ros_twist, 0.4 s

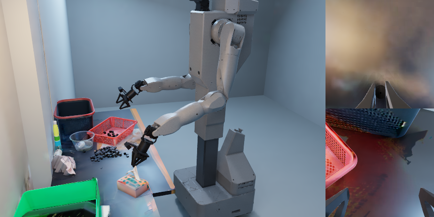R 598 -295 139, 77 -8 -63, 2 -99 15, 89. L 687 367 17, 53 0 -85, 0 -100 0, 13. Base. Camera 1083 1792 884, -35 -87 -34, -93 37 0

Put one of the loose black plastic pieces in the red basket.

right_twist: {linear: {x: 0.000, y: 0.000, z: 0.000}, angular: {x: 0.00, y: 0.00, z: 0.00}}
right_gripper: {position: 0.089}
left_twist: {linear: {x: 0.004, y: -0.018, z: 0.078}, angular: {x: 0.02, y: 0.00, z: -0.01}}
left_gripper: {position: 0.000}
cmd_vel: {linear: {x: 0.000, y: 0.000}, angular: {z: 0.000}}
